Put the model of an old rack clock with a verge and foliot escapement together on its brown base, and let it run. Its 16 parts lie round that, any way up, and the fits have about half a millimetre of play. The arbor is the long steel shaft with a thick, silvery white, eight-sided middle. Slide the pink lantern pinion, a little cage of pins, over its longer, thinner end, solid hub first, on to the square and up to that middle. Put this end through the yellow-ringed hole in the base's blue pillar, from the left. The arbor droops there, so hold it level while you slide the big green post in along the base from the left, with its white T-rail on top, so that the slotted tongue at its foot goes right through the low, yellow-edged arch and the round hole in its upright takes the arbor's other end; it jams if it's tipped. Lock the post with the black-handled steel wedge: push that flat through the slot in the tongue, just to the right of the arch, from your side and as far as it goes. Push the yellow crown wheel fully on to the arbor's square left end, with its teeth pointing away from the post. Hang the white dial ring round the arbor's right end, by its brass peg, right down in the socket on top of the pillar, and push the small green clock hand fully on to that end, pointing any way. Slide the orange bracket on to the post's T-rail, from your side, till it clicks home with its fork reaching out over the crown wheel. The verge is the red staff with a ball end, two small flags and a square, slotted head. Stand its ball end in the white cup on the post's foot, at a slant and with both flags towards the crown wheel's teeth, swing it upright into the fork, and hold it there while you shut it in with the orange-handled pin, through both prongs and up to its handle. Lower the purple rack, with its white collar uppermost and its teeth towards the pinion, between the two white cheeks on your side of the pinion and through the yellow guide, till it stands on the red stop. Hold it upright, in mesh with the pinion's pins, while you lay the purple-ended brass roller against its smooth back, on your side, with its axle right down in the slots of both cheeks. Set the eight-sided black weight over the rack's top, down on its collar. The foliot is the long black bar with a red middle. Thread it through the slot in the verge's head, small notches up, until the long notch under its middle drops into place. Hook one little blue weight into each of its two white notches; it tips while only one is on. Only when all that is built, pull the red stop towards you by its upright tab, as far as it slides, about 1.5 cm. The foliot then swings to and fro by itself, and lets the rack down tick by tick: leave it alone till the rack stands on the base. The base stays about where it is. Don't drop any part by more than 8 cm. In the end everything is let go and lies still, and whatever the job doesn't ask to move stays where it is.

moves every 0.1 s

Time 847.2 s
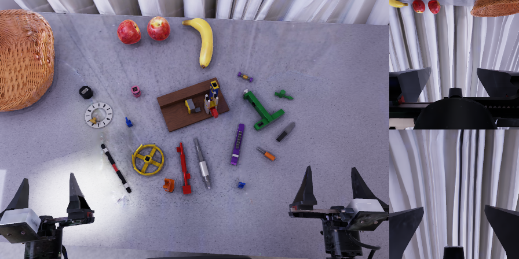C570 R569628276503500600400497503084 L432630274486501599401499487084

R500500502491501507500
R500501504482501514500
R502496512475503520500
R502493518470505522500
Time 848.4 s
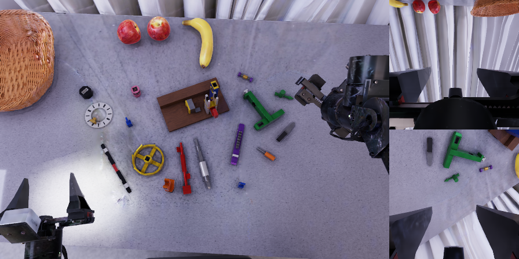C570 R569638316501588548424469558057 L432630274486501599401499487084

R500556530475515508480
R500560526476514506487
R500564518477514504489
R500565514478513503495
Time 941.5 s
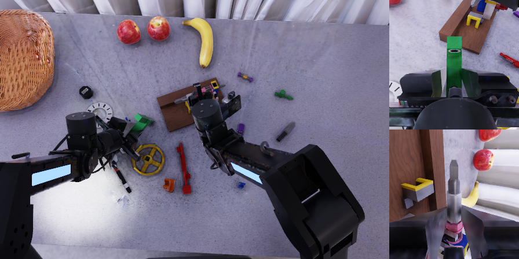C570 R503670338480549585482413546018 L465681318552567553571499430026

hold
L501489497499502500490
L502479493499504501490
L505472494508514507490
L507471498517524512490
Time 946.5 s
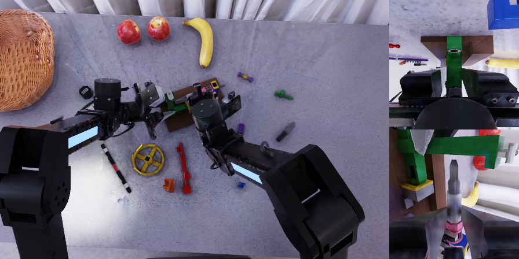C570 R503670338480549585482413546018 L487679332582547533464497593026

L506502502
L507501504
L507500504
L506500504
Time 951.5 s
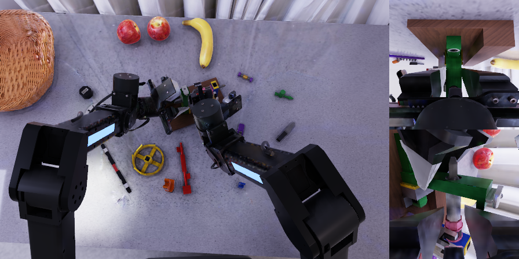C570 R504670338481549585483413546027 L497679336582547533463498593031

L500500500500500500507
L499505495497500501500
L499505495497500501500
L499504496
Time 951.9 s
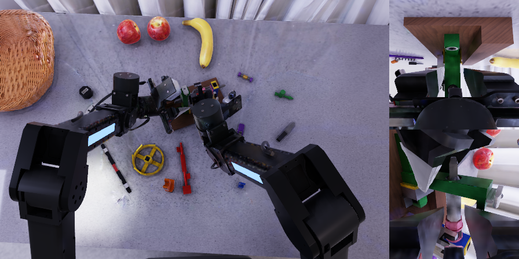C570 R504670338481549585483413546027 L497680336581548533463498593035

R504493492501502501500 L491497491498502500500
R507486483502503501500 L483491485498503499500
R511490471501504496500 L474484485499503499500
R514498464499504491500 L470480487
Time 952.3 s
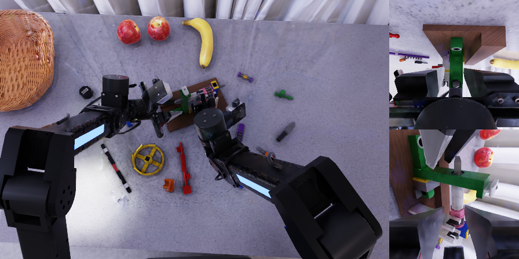C570 R506668329483550585481414547027 L490677331582549531464501593035

R531510457495506480500 L464474488499497501500
R547515454493507471500 L459468489498492502500
R562513462490508463500 L455458488499486502500
R567510469488507458500 L454454486500482502500
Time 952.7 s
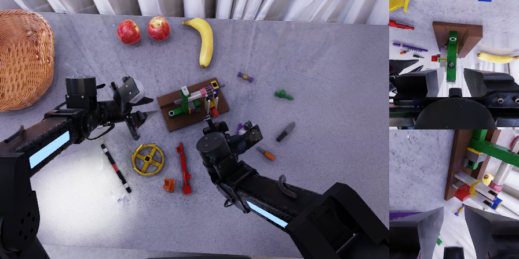C570 R522673314508560579455431557027 L474664326576551540452501588035

R568503476487506457500 L455453480500479502500
R567500479486505458500 L455455475500479502500
R564497484486504460504 L455460467500477501500
R561497487485503461500 L456465462500476500500
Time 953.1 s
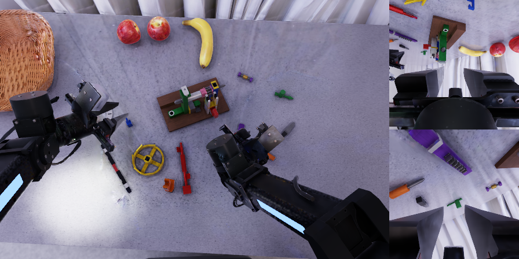C570 R545673307541561568432471567029 L457647315560552560430499571035

R555506496488502468500 L457472457501474499500
R549516503491502475500 L457477453502472499500
R537525503494502486500 L459487449503470498500
R526527502497503494500 L460494447505469498500
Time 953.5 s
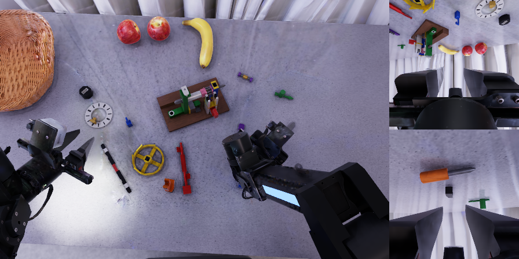C570 R561681307558556560429499570030 L441640295535549580409498541035

R514517501499502498500 L464504451506471497500
R506505501 L468509456507472497500
R502498501 L477512467507479498500
R502498500 L483511476507485500500
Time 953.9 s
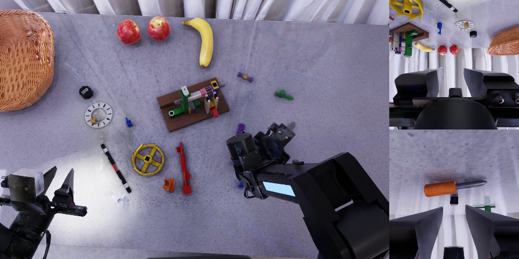C570 R563684307558556559429500570030 L431645279509542590401499511035

R502498500 L491505488504492500500
R502498500 L495498496503497501500
R502498500 L498496500
R502498500 L499497501
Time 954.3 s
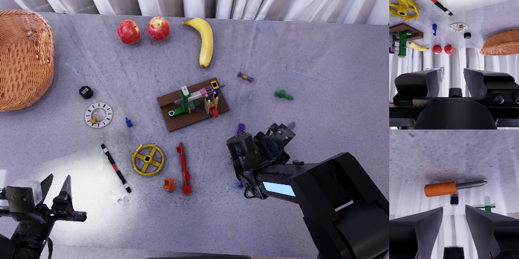C570 R563684307558556559429500570030 L430646277505541591400499506035

R502498500 L500497501
R502499500 L500495501
R501499500 L500496501
L500498501
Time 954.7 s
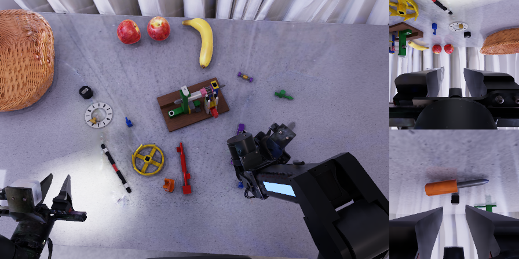C570 R563684307559555559429500571030 L430646277505540592400498506035

L500498500
hold
hold
hold
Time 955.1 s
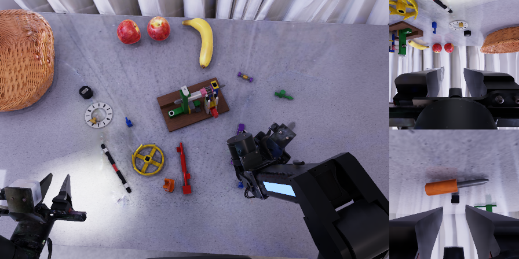C570 R563684307559555559429500571030 L430645277505539592400498506035

hold
R501502505501500500500
R502504509501499500500
R506507510
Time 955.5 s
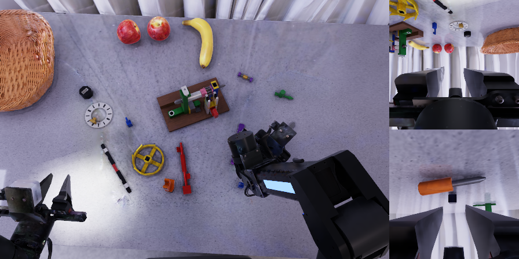C570 R563684309559554559430499571030 L430645277505539592400498506035

R508509508
R507510507
R505510506
R504509504
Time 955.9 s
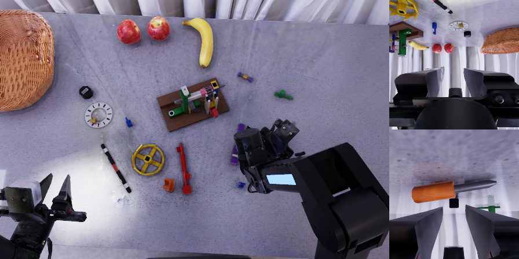C570 R567686311560554559430499571030 L430645277505539592400498506035

R503507501499500501500
R501505500499500501490
R499504500499500501490
R499505499499499501494
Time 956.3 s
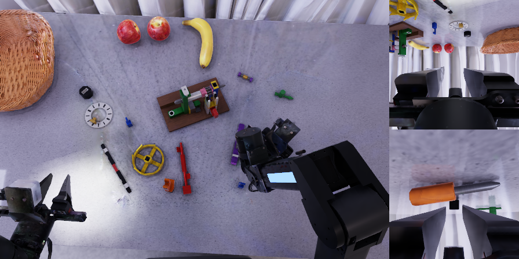C570 R568687312560554559430499572022 L430645277505539592400498506035

R500505499
R500504499
R499502500
R499502500499500500479
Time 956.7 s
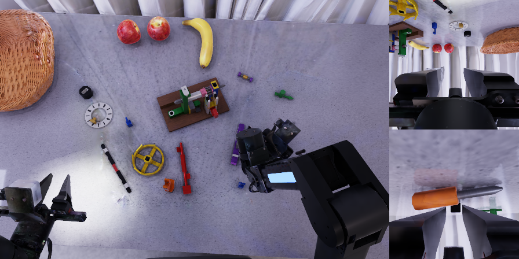C570 R568688312559555559430499571017 L430645277505539592400498506035

R499501500499500500479
R500501499499500500490
R500501499499500500490
R500501499500500500490
hold
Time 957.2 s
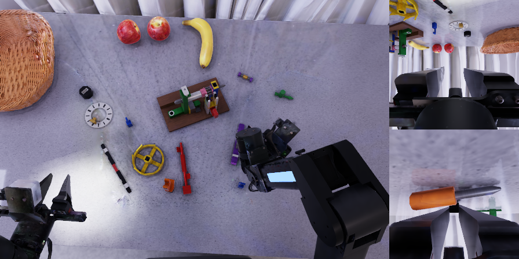C570 R568688312560555559430499571012 L430645277505539592400498506035

hold
hold
hold
R501490495496500499490
R502480491494500498490
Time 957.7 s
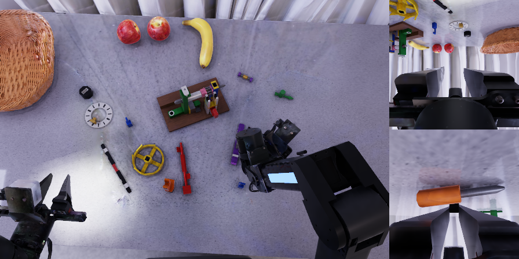C570 R568686310560556557430503571012 L430645277505539592400498506035

R499461494496498499490
R496448499499496501490
R483450488501487504490
R473460474502478506490
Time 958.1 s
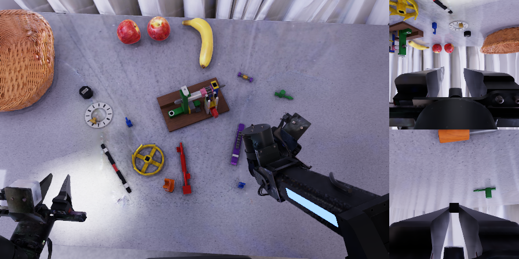C570 R565670305552559562423501563012 L430645277505539592400498506035

R453479481502467506490
R439489498504460505490
R431492509506458503490
R430489511509458502490
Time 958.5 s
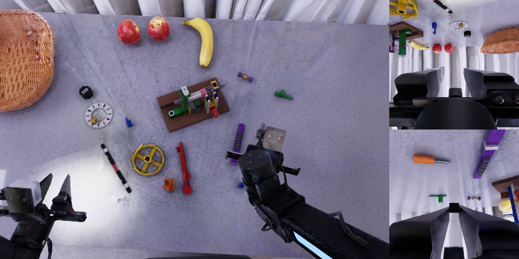C570 R547669301519562576404497526012 L430645277505539592400498506035

R430485511513459501490
R430484508515459500490
R436494513516464499490
R443506517516468499490
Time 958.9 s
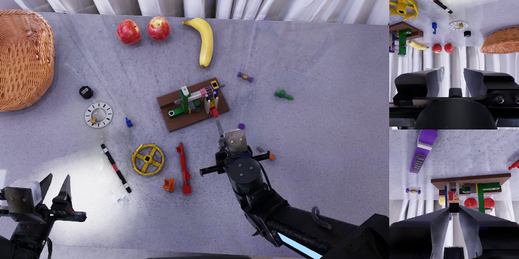C570 R523669303478553582403497476012 L430645277505539592400498506035

R463520526510482499490
R478526534506493500490
R491526532502501501490
R496525525500503501490
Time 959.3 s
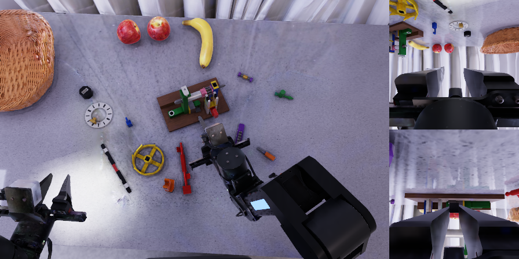C570 R513682312467551580408501461012 L430645277505539592400498506035

R497510515
R499499508503501502490
R500493505503501501490
R500493505503501501490
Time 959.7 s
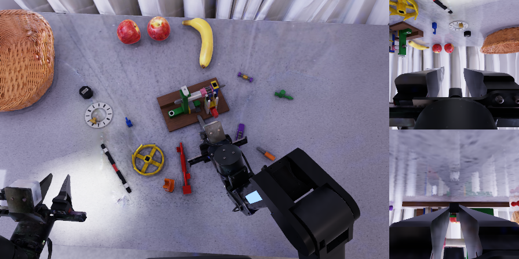C570 R513686315468552580407501463012 L430645277505539592400498506035

R500493504
R500493504503501501490
R499494504
R499495503
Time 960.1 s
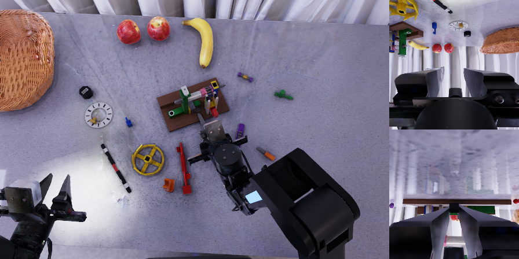C570 R513685316469550581407501463012 L430645277505539592400498506035

R500497501
hold
hold
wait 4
R499500502
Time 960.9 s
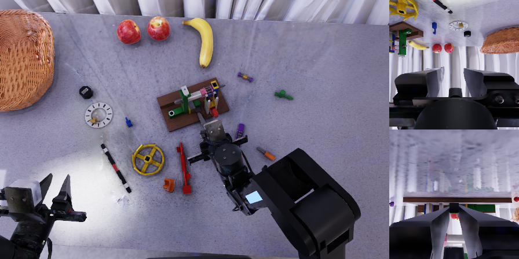C570 R513684316469549581407501464012 L430645277505539592400498506035

R498501504499500500490
R498501506
R498503505
R499504503
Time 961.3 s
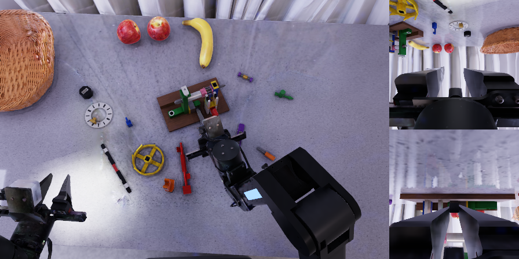C570 R512683319469549582407501464012 L430645277505539592400498506035

R498504503
R498506504
R499506503
R499506503
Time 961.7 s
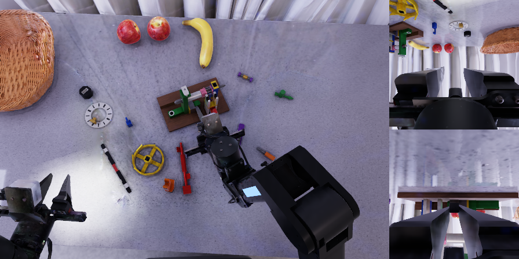C570 R511683321469548582407501464012 L430645277505539592400498506035

R498506505
R500500500500500500490
R500500500
hold
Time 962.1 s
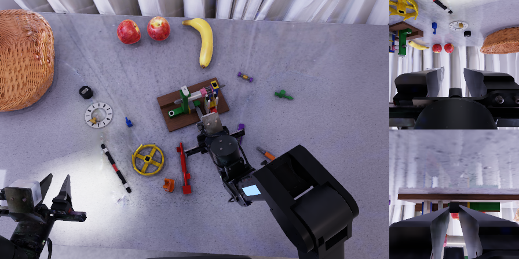C570 R511684321469549581407501464012 L430645277505539592400498506035

hold
hold
hold
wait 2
R498500502
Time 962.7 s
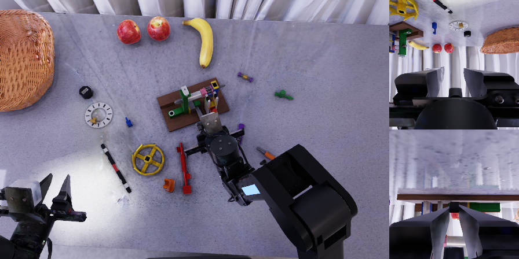C570 R511684321469549581407501464012 L430645277505539592400498506035

R497501504499499500490
R497501507
R497501507
R498500506
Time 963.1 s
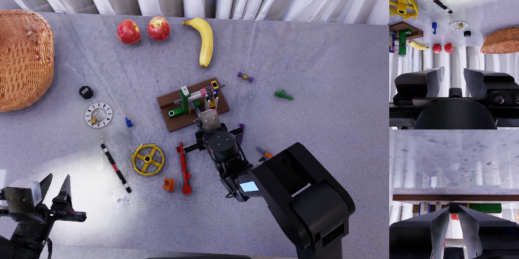C570 R510684323469550581407501464012 L430645277505539592400498506035

R498500505
R497500506
R497500506
R497501506
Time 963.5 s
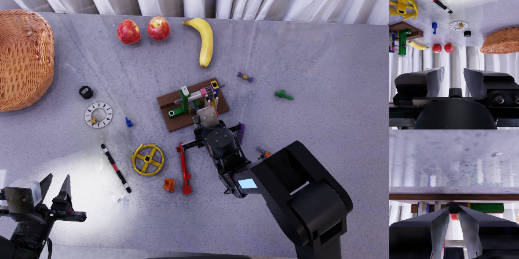C570 R509685326469550581407501464012 L430645277505539592400498506035

R497501507
R498501506500499501490
R497501506
R497500508
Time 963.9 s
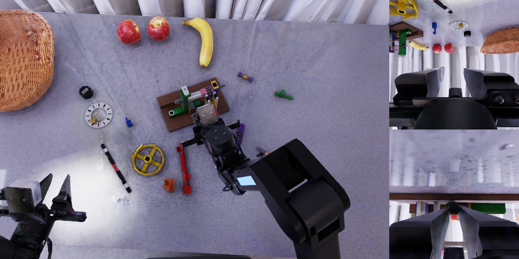C570 R508685327469550581407501464012 L430645277505539592400498506035

R500500500
R500500500500500500490
hold
hold
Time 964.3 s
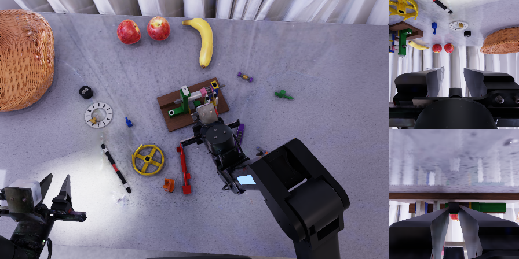C570 R508685328469549581407501464012 L430645277505539592400498506035

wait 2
R500501500500500500514
R500501500500500500510
R500500500500500500508
R501503498
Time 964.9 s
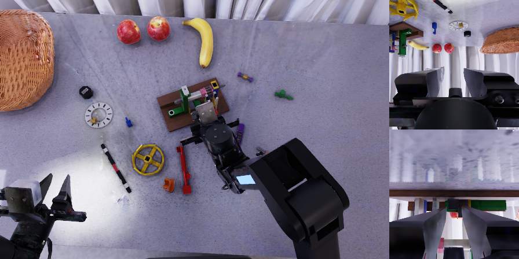C570 R508684328468548582407501464021 L430645277505539592400498506035

R501504498
R501503498
R505495490499501500500 L503504502491498493500
R509487482500502501500 L506508504482496485500
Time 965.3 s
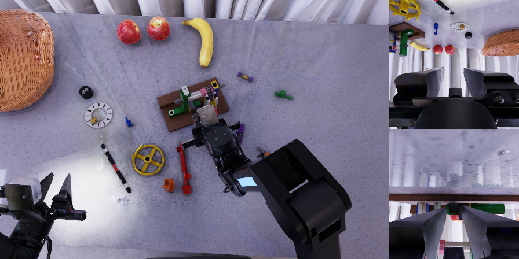C570 R509684325469550581407501464021 L431645277507544589400503506035

R512480473500502500500 L510508510474495481500
R512479468499501500500 L514509513470495480500
R515476460498498499500 L519510517466495482500
R518473454497496499500 L523514518463495484500
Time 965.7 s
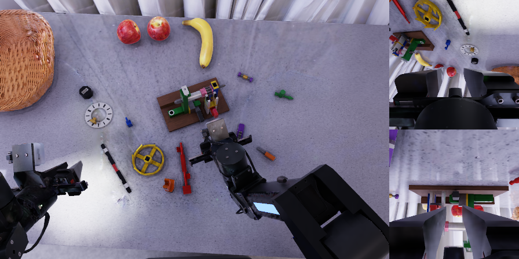C570 R514678313470552580407501464021 L436647283516568571403525498035

R533468469498497500500 L526521518462494489500
R545466485498499500500 L528525517461494492500
R556466492498502501500 L532532514460493497505
R556467488498502501500 L534536512459493501505
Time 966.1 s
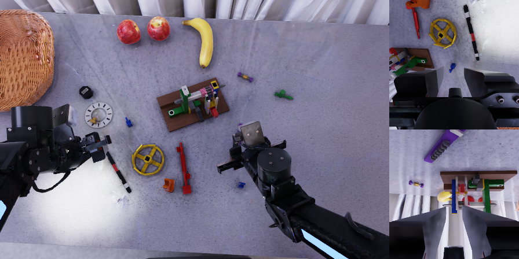C570 R534662305471553580406499466021 L449656293523593528408530476037

R555471480499502502500 L536544505461494506505
R554473475500503502500 L535547501463495510500
R551476468501503502500 L532547496469497512500
R548477463502503502500 L527544494475498512500
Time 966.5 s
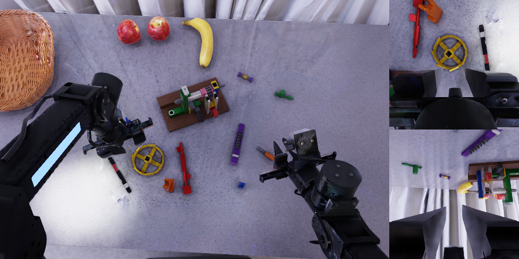C570 R556652296476551583404497473021 L464672296515598490407510465041

R540482459503504502500 L519538494483500509500
R534484458505504501500 L515534496488501506500
R529486466507506500500 L506520495493501503500
R526485474509508498500 L499509494496500503500
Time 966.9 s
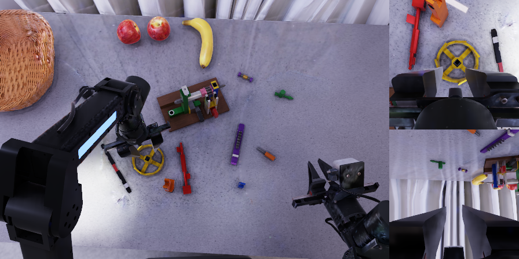C570 R571645283485544589401499484021 L470681296510597478406502467041

R514489487506505499500 L497503494497500502500
R503494495 L497503494497500502500
R498497499 L497503495497500502500
R499496500 L497503495497500502500
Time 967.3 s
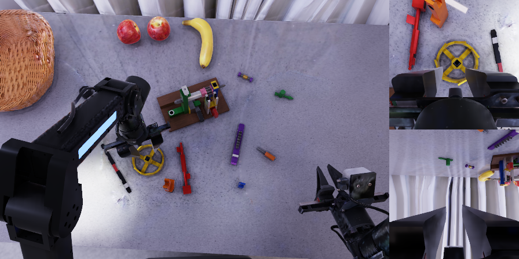C570 R574644280488541590401499487021 L470681296510597478406502467041

R499496500 L497503495
R498496500 L498502496
R499497500 L499501498
R499498500 L499501499
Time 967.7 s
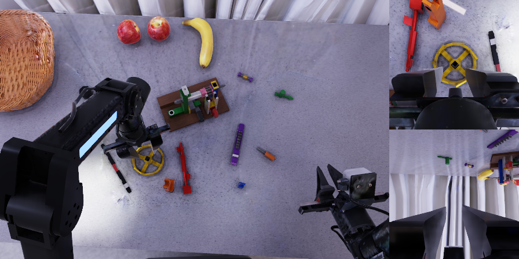C570 R573644280487540591401499486021 L469682295509597476406500467041

hold
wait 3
L500505502502499500500
L501510503
L502514502
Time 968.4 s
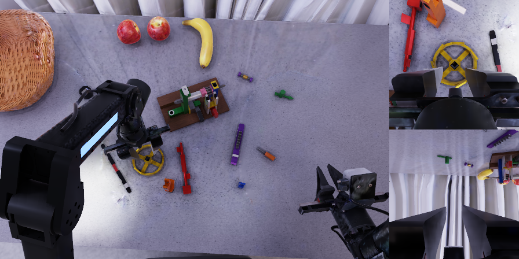C570 R573643280487540591401500486021 L469683295508597477406500466041

L502515500
L501513498
L502511498
L502508497
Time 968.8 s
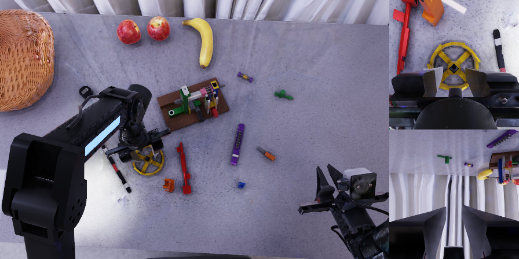C570 R573643280487540591401500486021 L469688294508597477406500466041

L501506496500501500500
L501503498500501500490
L501501500500500500490
L501501500500500500494
